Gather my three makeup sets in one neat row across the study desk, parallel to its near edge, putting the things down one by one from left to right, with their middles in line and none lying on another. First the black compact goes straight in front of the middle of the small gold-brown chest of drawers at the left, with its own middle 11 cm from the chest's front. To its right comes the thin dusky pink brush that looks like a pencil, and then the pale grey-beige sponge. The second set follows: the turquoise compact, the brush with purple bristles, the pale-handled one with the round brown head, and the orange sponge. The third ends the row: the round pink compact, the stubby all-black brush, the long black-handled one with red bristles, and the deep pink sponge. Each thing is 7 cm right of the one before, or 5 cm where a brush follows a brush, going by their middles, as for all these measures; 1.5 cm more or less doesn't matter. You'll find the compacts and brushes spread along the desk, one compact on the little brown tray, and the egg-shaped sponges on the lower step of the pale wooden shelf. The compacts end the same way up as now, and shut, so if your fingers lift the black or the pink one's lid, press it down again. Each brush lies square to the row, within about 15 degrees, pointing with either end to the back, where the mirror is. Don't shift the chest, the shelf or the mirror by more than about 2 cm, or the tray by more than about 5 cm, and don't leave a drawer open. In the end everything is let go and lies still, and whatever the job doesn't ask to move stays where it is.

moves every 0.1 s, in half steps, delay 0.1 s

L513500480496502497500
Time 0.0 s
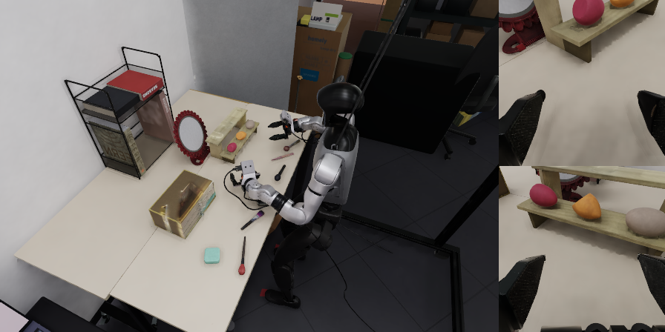C546 R519720525405530504503496600082e604714504 L486733471467536588594509532082e542718404

L526498462494504497500
L538494441487508494500
L541488436485512492500
L530488450487510492500
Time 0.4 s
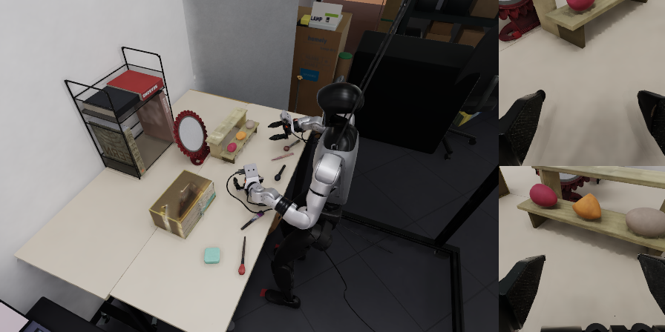C546 R519720525405530504503496600082e604714504 L491734464471542586596508528082e545717398

L532490451487510492500
L538492443484512489500
L531494448485510492500
L533492449485510492500
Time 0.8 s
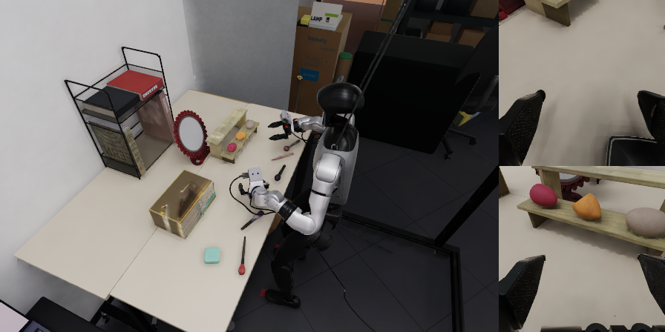C546 R519720525405530504503496600082e604714504 L498734454480552583598506520082e546712390

L536494443483510491500
L531494446485510493500
L525494456487508496500
L523496459488508496500
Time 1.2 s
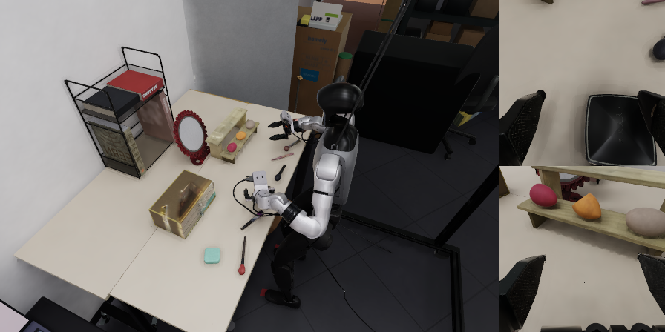C546 R519720525405530504503496600082e604714504 L504734446488561579599502513082e549708384

L523496459487508496500
L518496464490506496500
L513496472492504499500
L510498477
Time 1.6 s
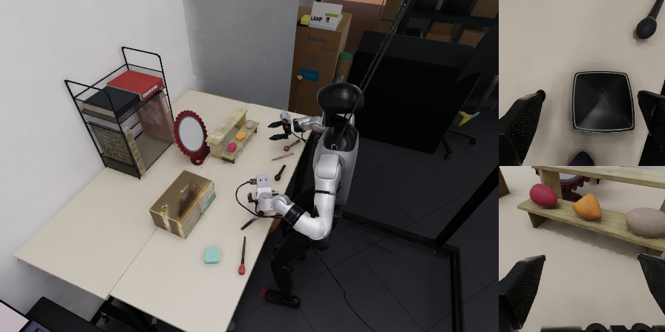C546 R519720525405530504503496600082e604714504 L508734440494566575600501508082e551704380

L507500481
L507502481498500500500
L505502483
L505504481496500501500
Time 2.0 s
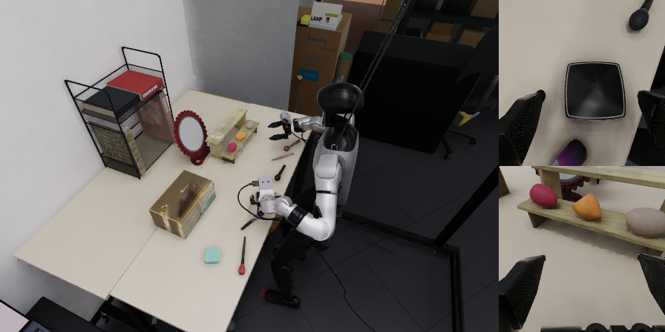C546 R519720525405530504503496600082e604714504 L511734437495567574600500507082e553703379

L503504480
L501502484
L498500489
L497500491
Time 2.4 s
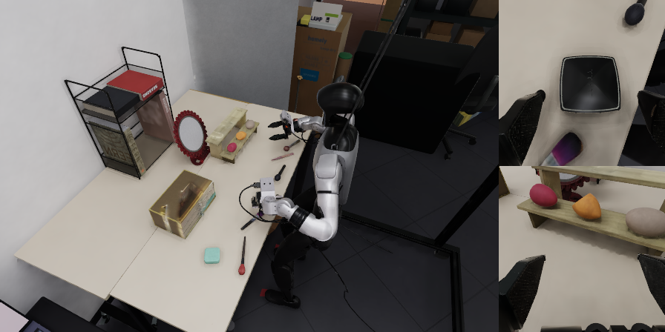C546 R519720525405530504503496600082e604714504 L512735436495567574600500506082e555703378

L497500491
L495500491
L495500491
L497502493
L499502496
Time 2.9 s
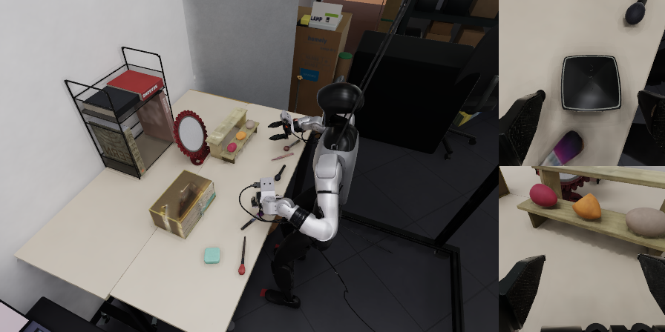C546 R519720525405530504503496600082e604714504 L512734435495568573600501506082e555702378

hold
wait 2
L501510506
L502520514
L504528523500502498500
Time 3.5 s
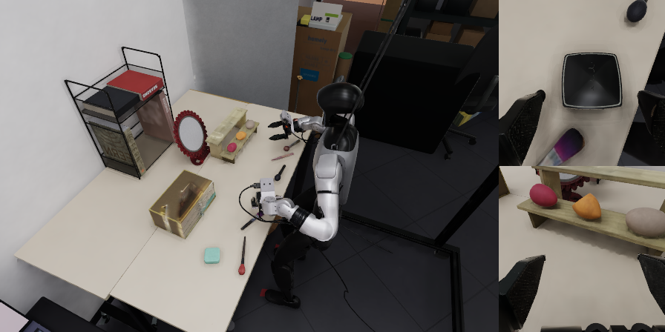C546 R519720525405530504503496600082e604714504 L511735435494568573600501507082e555703378

L504530525
L504530523
L505528521500504500500
L503522519
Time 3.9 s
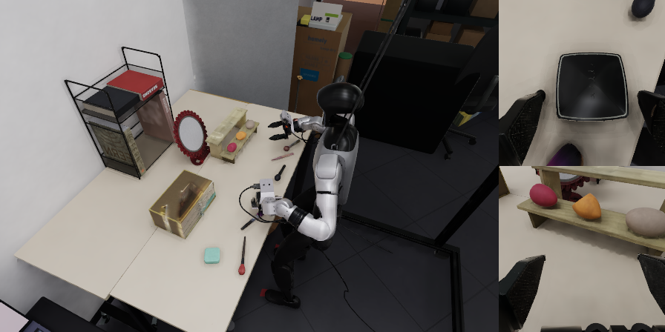C546 R519720525405530504503496600082e604714504 L512740438495569573600500506082e554705380

L502514514
L502512512
L502512512
L502512514
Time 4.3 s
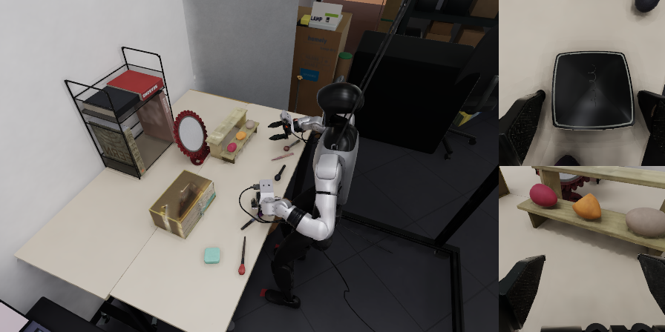C546 R519720525405530504503496600082e604714504 L512743440496569572600500505082e553706381

L502512514
L502510514
L502506511
L503502509
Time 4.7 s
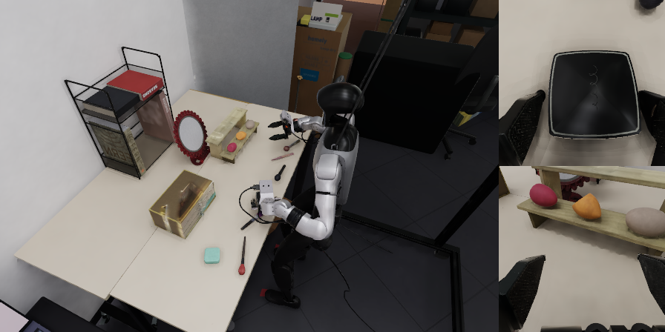C546 R519720525405530504503496600082e604714504 L511745441496569572600500505082e553707382

L503500507
L503500507
L503500507
L503500505
hold
